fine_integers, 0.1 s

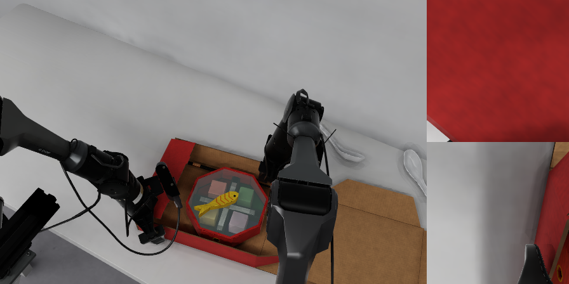R 411 -115 62, -4 24 -97, -98 -19 0, 46. L 204 67 14, 19 -15 -97, -64 -77 -1, 99. Camera -201 -297 984, 54 28 -79, 46 -89 0
41078,-11524,6152,-22870,18915,2815,4557,20366,6657,1406,28631,-10418,3547,9932

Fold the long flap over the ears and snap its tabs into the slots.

41678,-12134,6147,-22470,19235,2720,4636,20366,6657,1406,28631,-10418,3547,9936
